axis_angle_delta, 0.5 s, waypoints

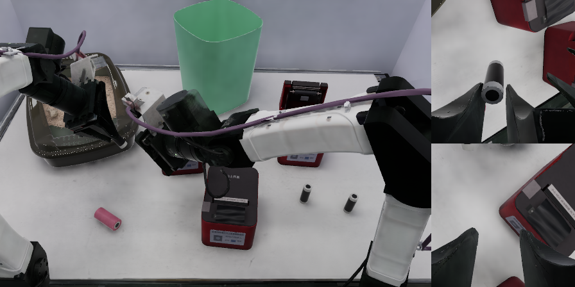R 272 92 141, 60 58 -55, 78 -59 23, 43. L 309 208 154, 33 -54 -77, -19 -84 51, 18. Camera -243 3 699, 69 -2 -72, -1 -100 2

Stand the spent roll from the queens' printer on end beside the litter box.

right position: -4.5 6.4 -4.1; rotation: -0.48 0.87 -0.07 17.5; gripper: 4.9
left position: -3.0 9.2 -3.2; rotation: 0.82 0.01 0.57 17.5; gripper: 0.0
